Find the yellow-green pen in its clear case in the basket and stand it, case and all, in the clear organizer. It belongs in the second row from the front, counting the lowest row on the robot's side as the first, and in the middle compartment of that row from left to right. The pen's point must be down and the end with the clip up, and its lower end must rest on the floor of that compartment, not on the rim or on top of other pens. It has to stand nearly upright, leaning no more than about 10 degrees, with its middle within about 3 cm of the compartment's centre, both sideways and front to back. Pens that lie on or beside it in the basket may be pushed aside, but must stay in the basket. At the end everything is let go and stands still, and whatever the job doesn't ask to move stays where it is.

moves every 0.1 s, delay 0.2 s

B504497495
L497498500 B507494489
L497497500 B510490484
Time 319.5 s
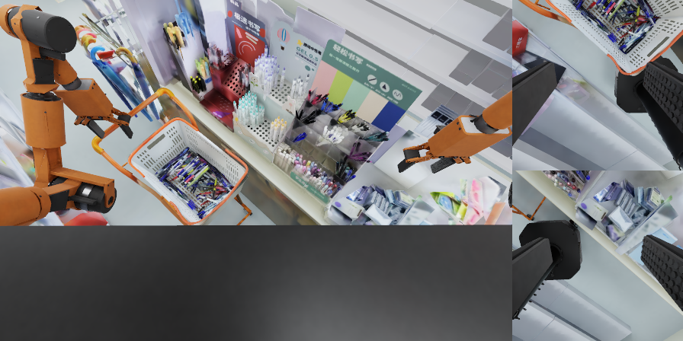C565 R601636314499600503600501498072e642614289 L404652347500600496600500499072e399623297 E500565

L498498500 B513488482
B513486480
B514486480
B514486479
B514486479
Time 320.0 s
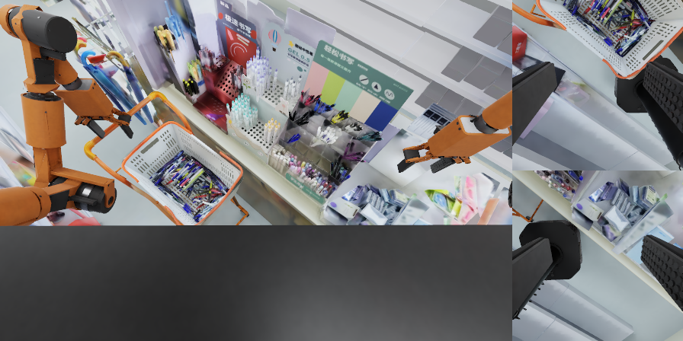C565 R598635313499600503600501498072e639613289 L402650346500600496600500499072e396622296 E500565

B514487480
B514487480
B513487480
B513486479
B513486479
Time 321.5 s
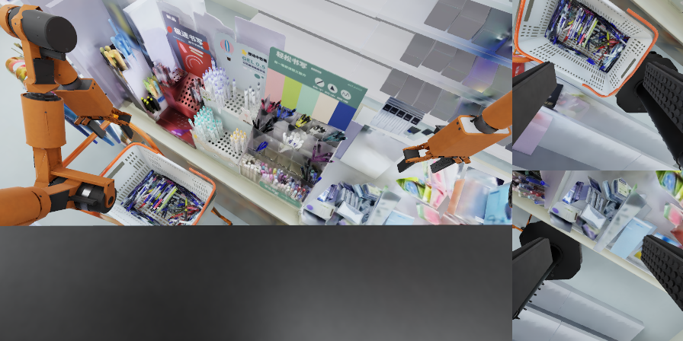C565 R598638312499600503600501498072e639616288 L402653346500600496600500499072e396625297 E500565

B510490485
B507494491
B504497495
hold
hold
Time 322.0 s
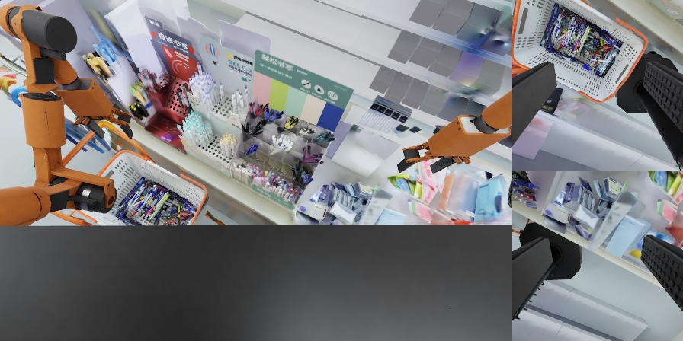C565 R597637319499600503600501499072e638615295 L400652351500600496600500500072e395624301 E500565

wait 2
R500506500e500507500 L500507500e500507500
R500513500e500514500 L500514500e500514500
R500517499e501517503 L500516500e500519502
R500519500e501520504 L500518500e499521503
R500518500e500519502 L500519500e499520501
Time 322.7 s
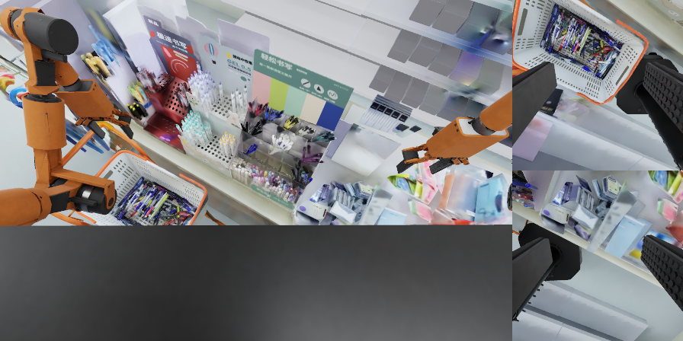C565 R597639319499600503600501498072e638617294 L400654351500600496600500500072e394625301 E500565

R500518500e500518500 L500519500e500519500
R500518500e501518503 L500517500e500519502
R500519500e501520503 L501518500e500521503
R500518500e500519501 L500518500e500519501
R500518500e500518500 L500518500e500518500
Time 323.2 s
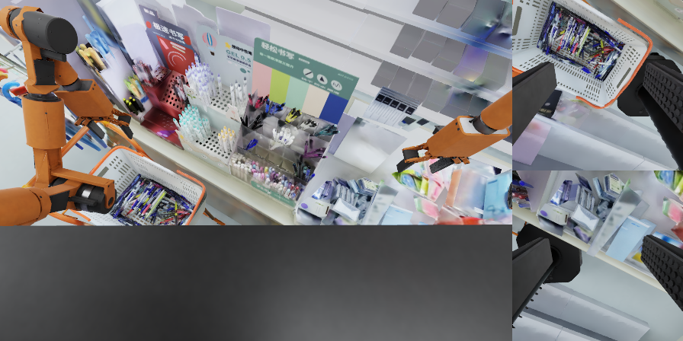C565 R600641311499600503600501498072e641619287 L404657344500600496600500500072e398628294 E500565

R500518499e501518503 L501517500e500519503
R500518500e501519504 L500519500e500521503
R500518500e500519502 L500519501e500519501
R500518500e501519504 L500517501e500520503
R500519500e501520504 L500518500e500522504
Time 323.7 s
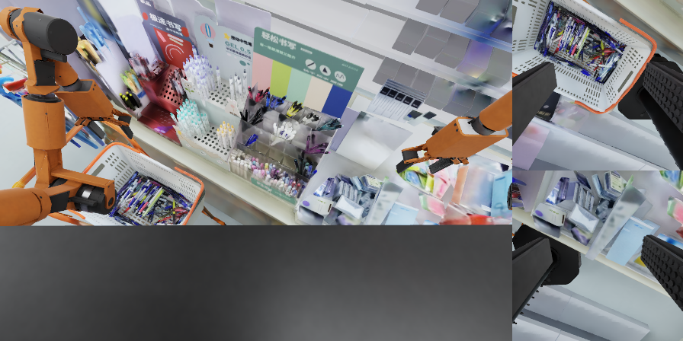C566 R598639313499600503600501501072e639617289 L400654341500600496600500502072e396626290 E500565

R501518500e501519503 L500518500e499520502
R501518500e500519500 L500518500e499519501
R500518499e501518503 L501517500e500520503
R500519500e501519504 L501519500e500521503
R500518500e500519502 L500519501e500519501
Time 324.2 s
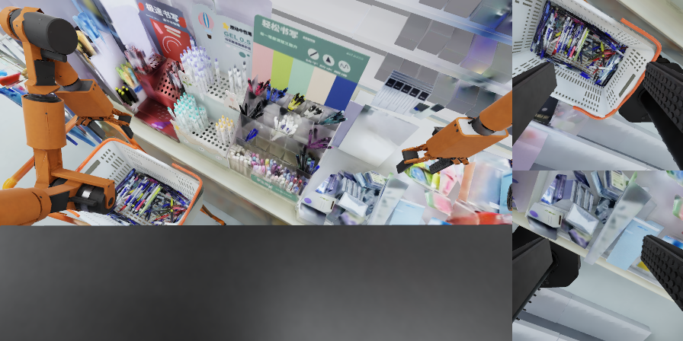C566 R599639311499600503600501498072e640616286 L402654344500600496600500500072e397625294 E500565

R500511499e500512505 L500511500e500514503
R500506500e501508505 L500506500e500510504
R500503500e501504505 L500503500e499506503
R500504501e501504502 L500504501e499505501
R500503500e500503501 L500503500e500503501
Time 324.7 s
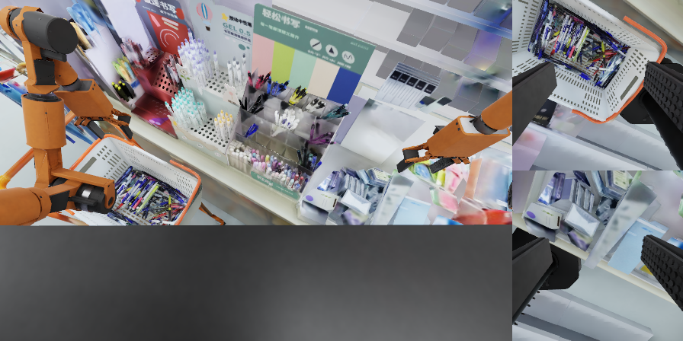C565 R596636313499600503600501498072e637613289 L399651345500600496600500500072e394622295 E500565

R500503500e500503501 L500503500e500504501
R500503500e500503502 L501503500e500504502
R500503500e501504503 L501503500e500505502
R500503500e501504504 L500503500e500505503
R500503500e501504505 L500503500e500506503
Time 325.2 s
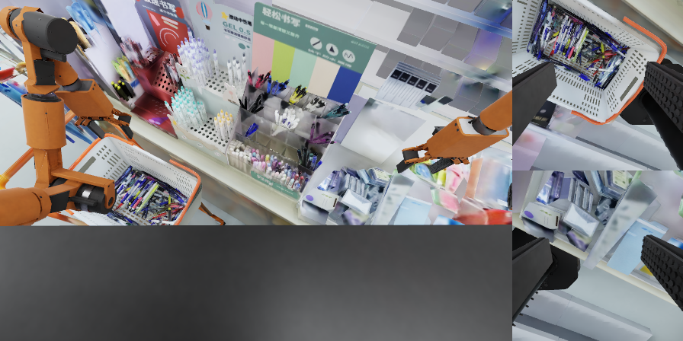C565 R596636313499600503600501498072e637614289 L399651345500600496600500500072e394623295 E500565

R500503499e501504505 L500503500e499506504
R500503500e500504502 L500504501e500505502
R500503500e500503501 L500502500e500503501
R500503500e500503501 L500503500e500503501
R500503500e500503502 L500503500e500504501
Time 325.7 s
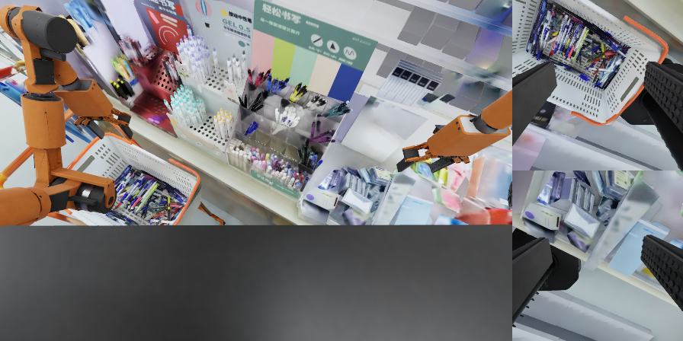C565 R597636315499600503600501499072e639614290 L400652345500600496600500501072e395623296 E500565

R500503500e500503503 L500503500e500504502
R500503500e501504504 L501503500e500505502
R500503500e501504504 L500503500e499505503
R500503500e501504505 L500503500e499506504
R500503500e501504506 L500503500e500506504
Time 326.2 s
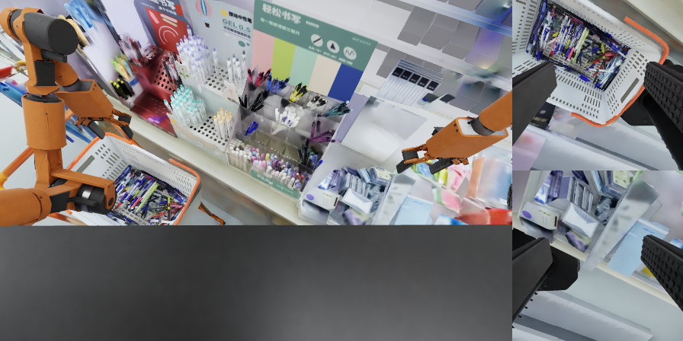C565 R598638314499600503600501499072e639615289 L400653346500600496600500501072e395624295 E500565

R500502501e500503503 L500503500e500504502
Re500501501 Le500501501
Re500501500 Le500501501
Re500501500 Le500501501
Re500501500 Le500501501
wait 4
L496508500500501500500
L492517499500502500500
L488529497500504500494
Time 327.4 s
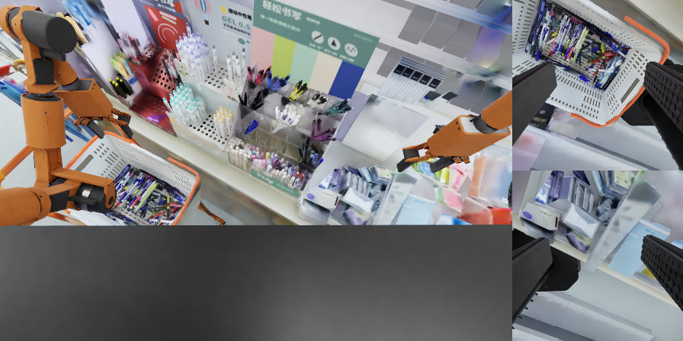C565 R600636315499600503600501499072e641614291 L403652345500600496600500501072e397624294 E500565

L485538496500507500494
L483550495501510500486
L483558495501512500490
L485562494500513500485
L487562496500514500491
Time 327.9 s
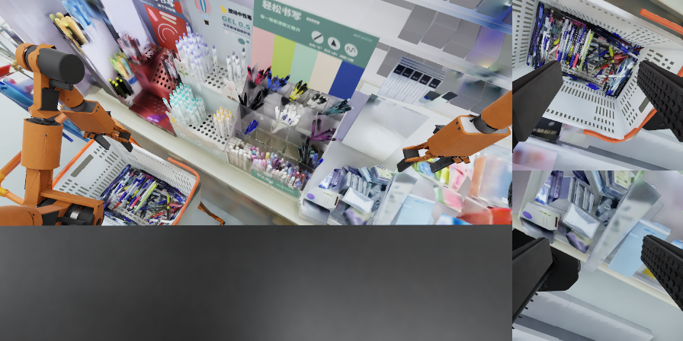C565 R600636315499600503600501499072e641614291 L396671344500600498599499488061e389630283 E500565

L489563496501515500485
L491562496501514500491
L493563496500512500487
L494563497500511500493
L495562498501508500494
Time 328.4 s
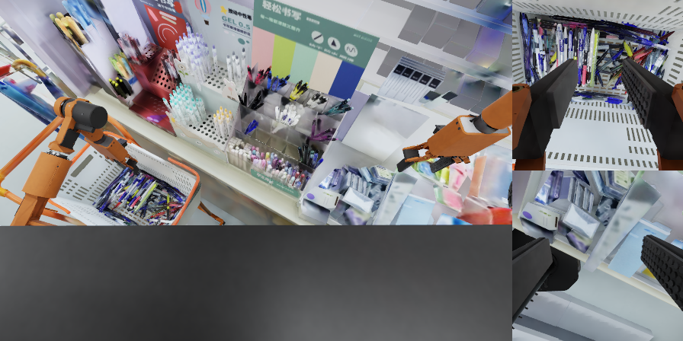C565 R600636315499600503600501499072e641614291 L391703343500600499593500462038e381635269 E500565

L496562498500504500500
L498554499
L500546500
L500535501
L500528500
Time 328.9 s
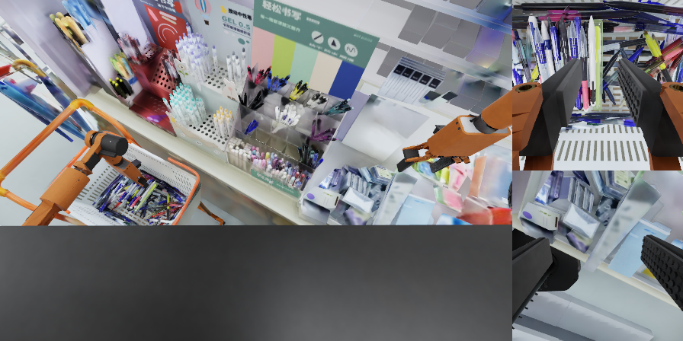C565 R600636315499600503600501499072e641614291 L388734341500600499588499453032e382636266 E500565

L500518501
L500511500
L500505500
L501502500
hold
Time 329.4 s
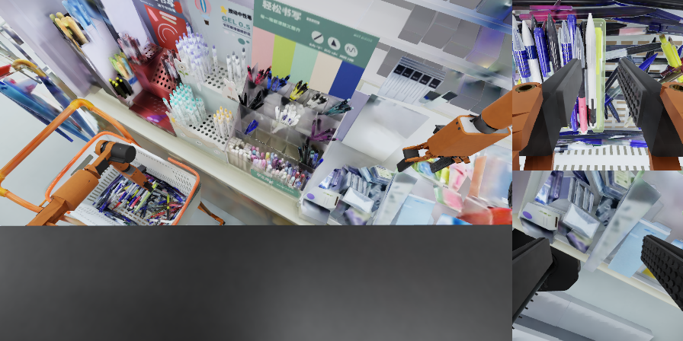C565 R600636315499600503600501499072e641614291 L388745341500600499588499453032e385636268 E500565

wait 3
L506503498501500500491
L513507495501501499491
L513510494500501499494
L509512495
L504510497
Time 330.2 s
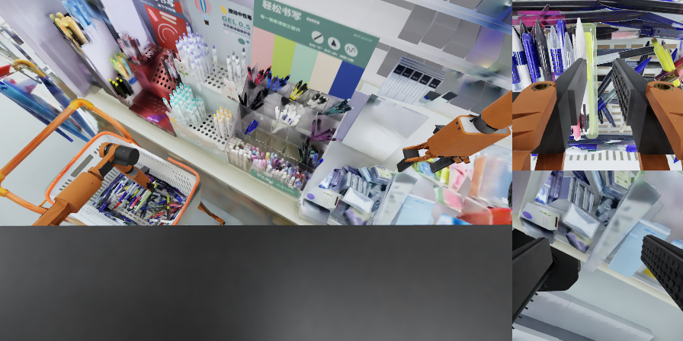C565 R600636315499600503600501499072e641614291 L391747340501600500588499452023e386637268 E500565

L502507499
L497504502
L495502503
L493501504
L492501505
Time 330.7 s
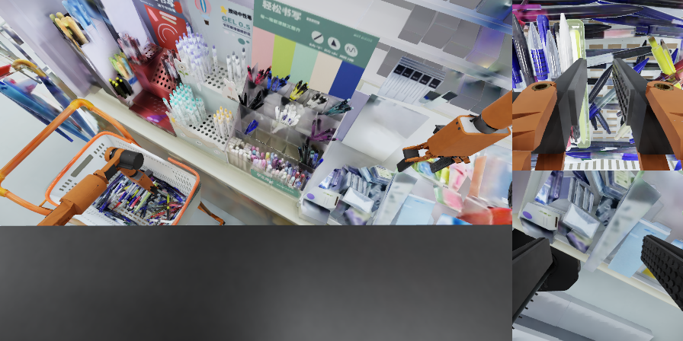C565 R600636315499600503600501499072e641614291 L393751339501600500588499452023e388637268 E500565

L492500505
L494500504
L497501502
hold
hold
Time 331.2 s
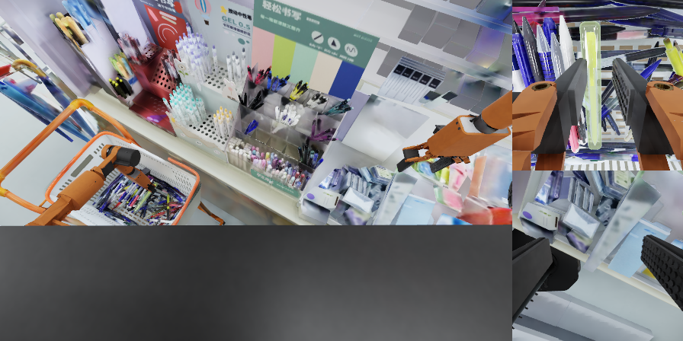C565 R600636315499600503600501499072e641614291 L390751341501600500588499452023e387636270 E500565

hold
hold
L500503500
L500506500499499501500
L500506500
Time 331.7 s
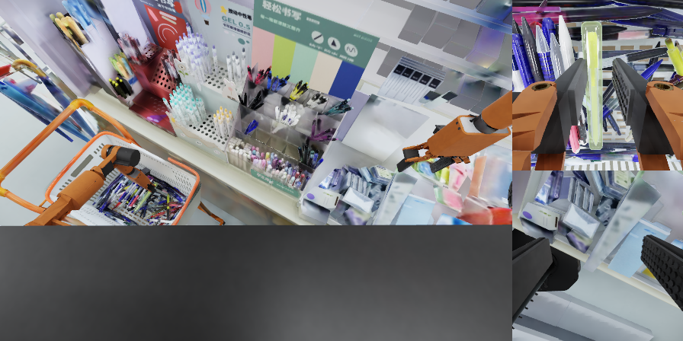C565 R600636315499600503600501499072e641614291 L389751341501600500588499452023e387636271 E500565

L501504500
L500503500
L500502500
L500501501500500500477
L500501500500500500477
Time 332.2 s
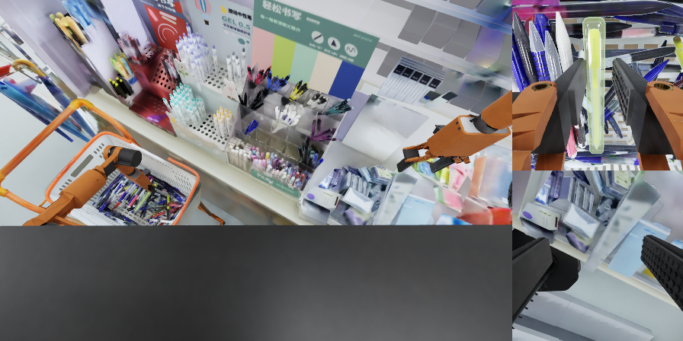C565 R600636315499600503600501499072e641614291 L389753341500600499588500453023e388635272 E500565

L500501500500500500487
L500500500500500500491
L500500500500500500491
L500501500500500500491
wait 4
L500491499
L500481500
L503468499502500499492
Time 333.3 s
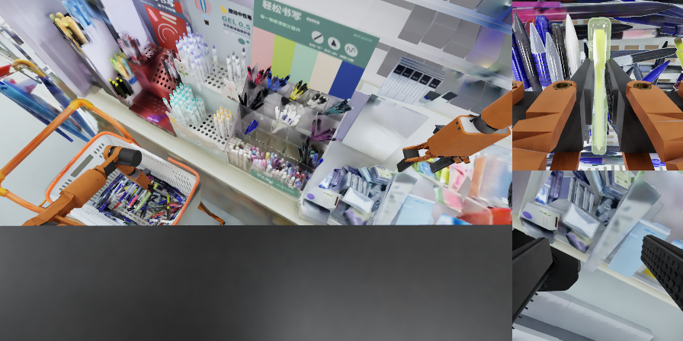C565 R600636315499600503600501499072e641614291 L389753342500600499588499453009e387636272 E500565

L504459498504500498492
L510449496508500496492
L516442495512500493492
L523442493514500491492
L527444493516500491492
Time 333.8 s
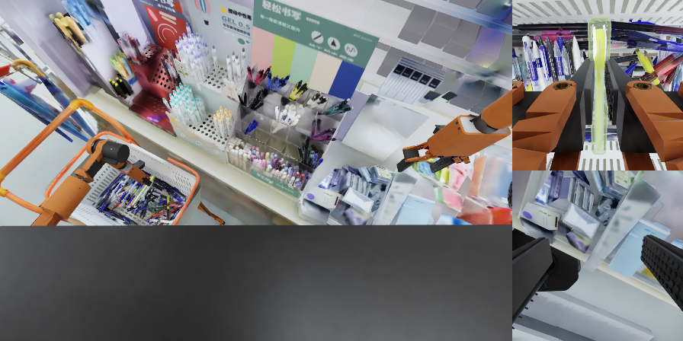C565 R600636315499600503600501499072e641614291 L394731342505599509588500453009e382639258 E500565

L533446493518501490492
L536448493519501489492
L539452493519500488492
L541456493519500488492
L542462495520501487492
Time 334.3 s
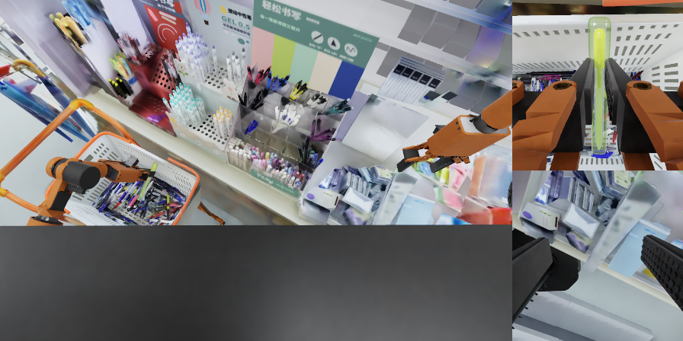C565 R600636315499600503600501499072e642613290 L410701340523589540588499452009e381641232 E500565

L524476495511500494492
L525475494511499494492e379438512
R500503500 L540464498518500490492e369443515
R500507499 L561457488524506488492e423464491
R500506500 L580454480525509484492e496491466
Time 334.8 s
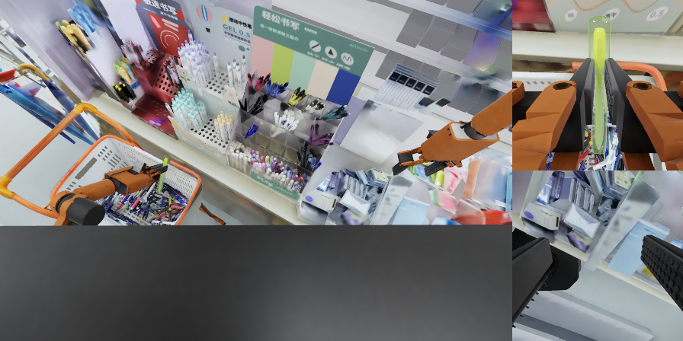C565 R597642315499600503600501499072e640617287 L420692344531571564590499456009e377641215 E500565

R500504500 L566462486522506488492
R500502500 L555465499519500489492
L557467500518500489492
L559469503516500490492
L559471504515500491492
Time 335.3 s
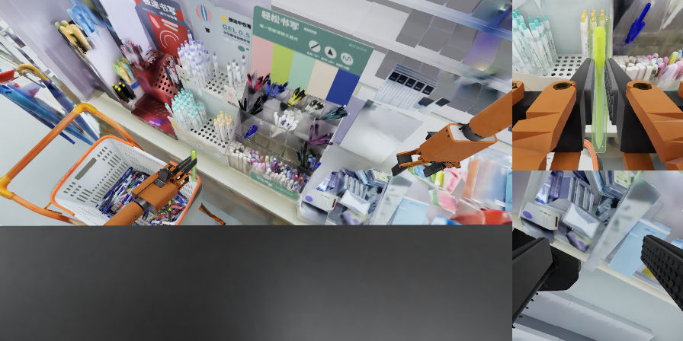C565 R597644315499600503600501499072e641618286 L453671340548531582586499449009e380638202 E500565

L560472507511500493492
L561474509508500495492
L561478513504500497492
L561480517
L552484518
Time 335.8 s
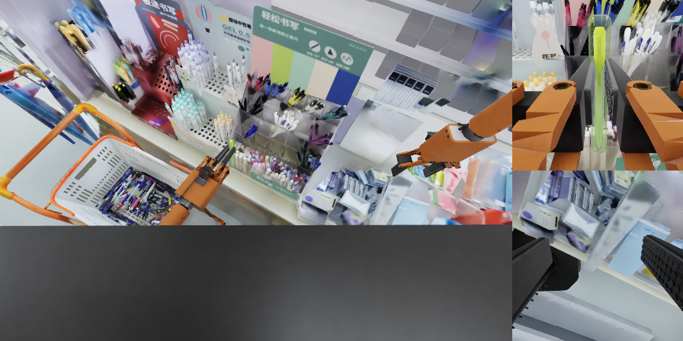C565 R597644315499600503600501499072e641618286 L485657343551508586586500449009e415641199 E500565

L544488518
L533492517
L525494515
L516496511
L510497508
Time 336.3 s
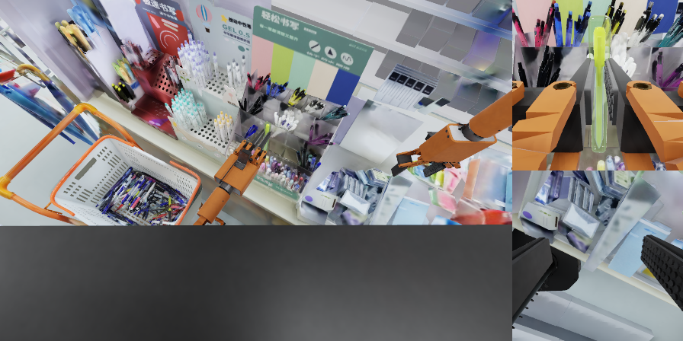C565 R597644315499600503600501499072e641618286 L508651352551506586586499449009e437640208 E500565

L505499504
hold
hold
hold
hold
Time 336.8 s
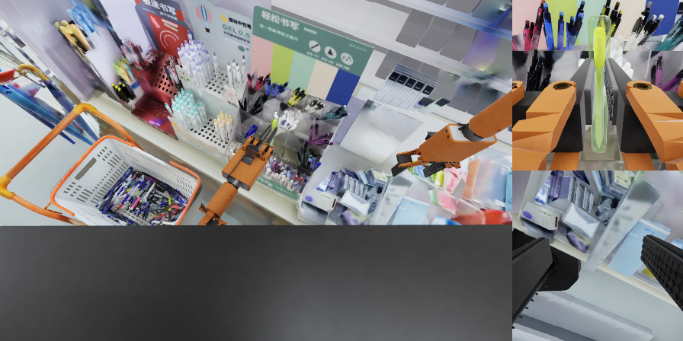C565 R597644315499600503600501499072e641618286 L512650354551506586586499449009e441639212 E500565

L504500505500501501492
L508500510499503501492
L510508514500504500492
L510516516500505500492
L506526511500505500492
L502532506500505500492
L501535503499503500492
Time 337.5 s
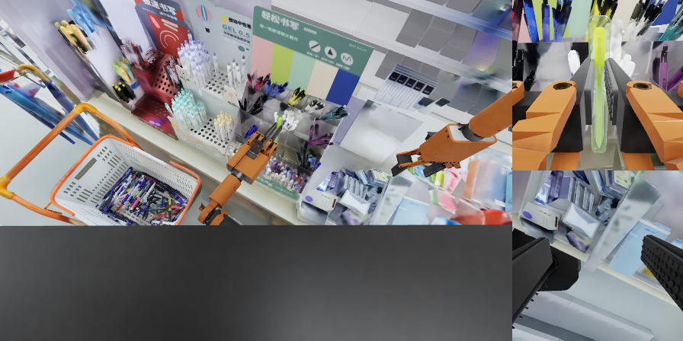C565 R597644315499600503600501499072e641618286 L517655360557507582582500443009e437643221 E500565

L500535502
L501530502499500501492
L502526502498500501492
L501521502
L500517502499500500492
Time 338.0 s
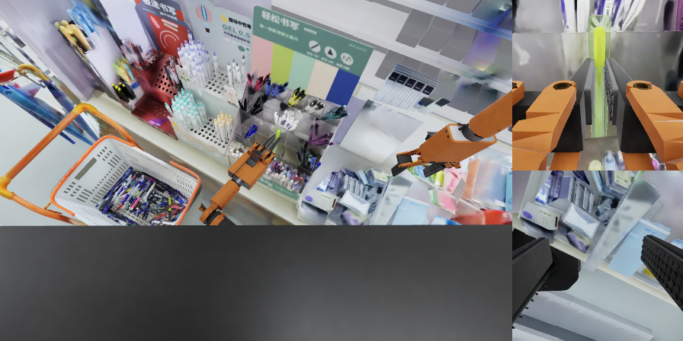C565 R597644315499600503600501499072e641618286 L517674361559510580580499440009e435644227 E500565

L500511501
L500507501499500501492
L500507501
L500508500
L500505500e495502504
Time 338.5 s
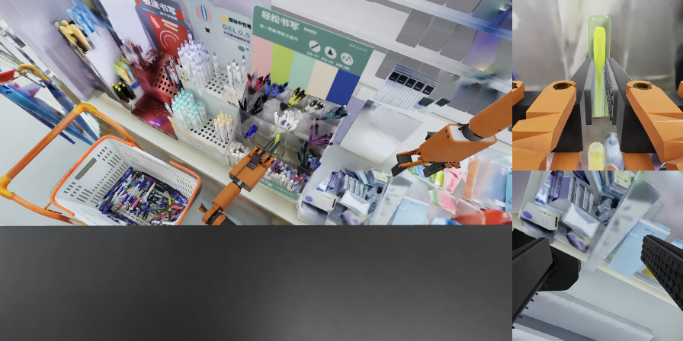C565 R597644315499600503600501499072e641618286 L517681362559511580580499440009e437643230 E500565

Le494502503
hold
hold
hold
hold
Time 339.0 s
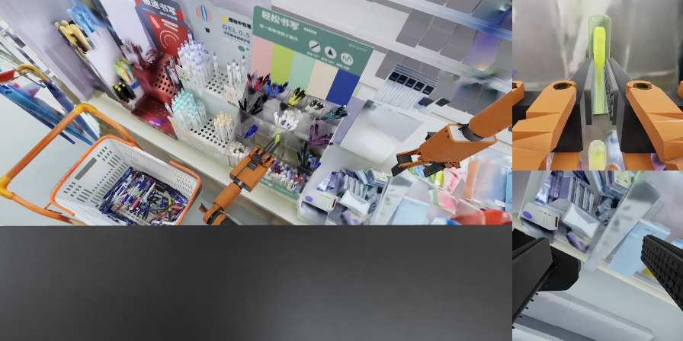C565 R597644315499600503600501499072e641618286 L517682362559511580580499440009e436644231 E500565

hold
L500500499500500500524
L500500499500500500524
L500500500500500500521
L500499501500500500505
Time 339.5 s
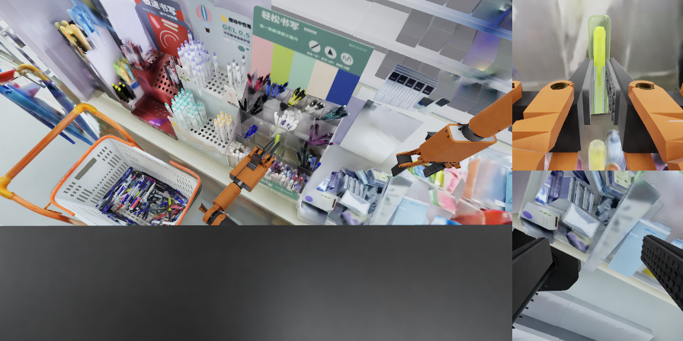C565 R597644315499600503600501499072e641618286 L517682362559511580580499441019e436644231 E500565

hold
hold
hold
L497499495
L494498491
L488496483
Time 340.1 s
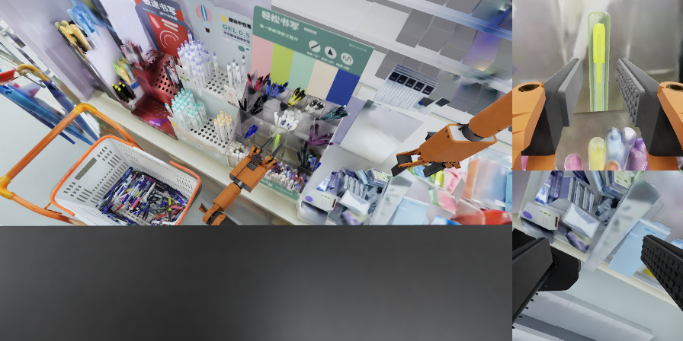C565 R597644315499600503600501499072e641618286 L517682362559511580580499441031e435644230 E500565

L483494478
L479490471
L477485468
L481486472
L485487478
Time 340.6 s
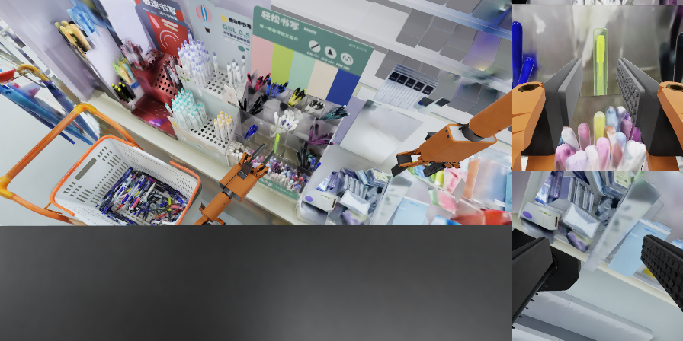C565 R597644315499600503600501499072e641618286 L509678352559511580581499441031e428645219 E500565

L490490486
L495494491
L498498496
hold
hold
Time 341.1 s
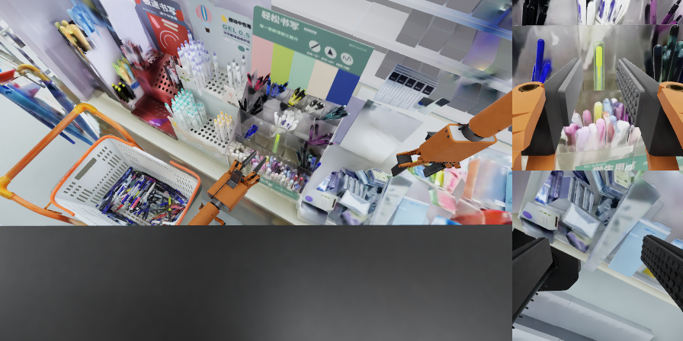C565 R597644315499600503600501499072e641618286 L503672343559511580580499441031e421644209 E500565

hold
hold
hold
hold
hold
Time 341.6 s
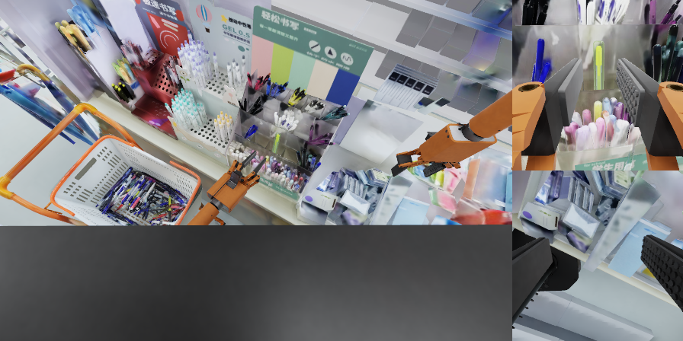C565 R597644315499600503600501499072e641618286 L503672343559512580580499441031e421644209 E500565

hold
hold
hold
hold
hold
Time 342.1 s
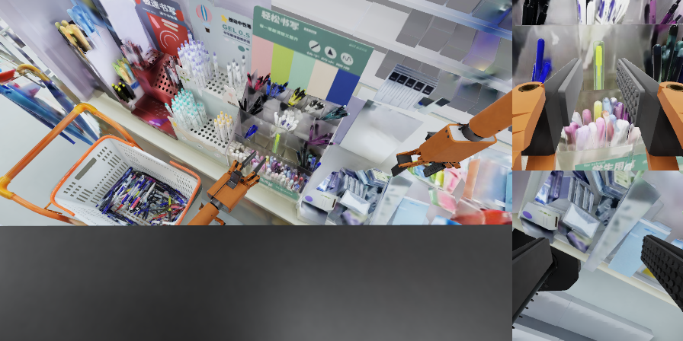C565 R597644315499600503600501499072e641618286 L503672343559512580580499441031e421644209 E500565

hold
hold
hold
hold
hold
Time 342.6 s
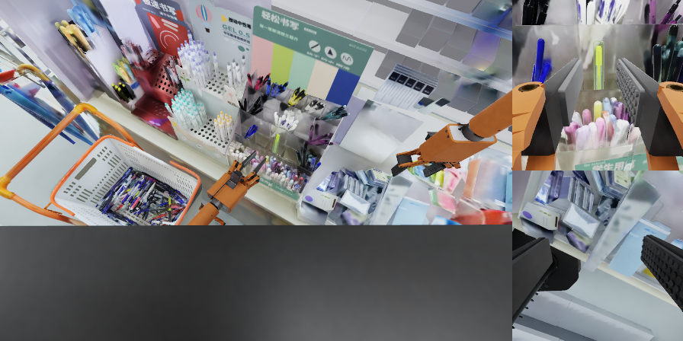C565 R597644315499600503600501499072e641618286 L503672343559512580580499441031e421644209 E500565

done
